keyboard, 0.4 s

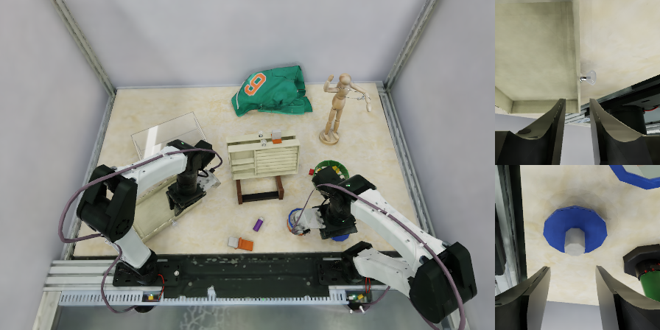R 253 880 292, 0 100 -2, -22 2 98, 45. L -250 891 352, -18 97 -15, 62 -1 -79, 23. Camera 952, -3 87 50, 100 3 0

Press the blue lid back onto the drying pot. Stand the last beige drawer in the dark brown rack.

R> f25 w1 L> d2 f16 w2
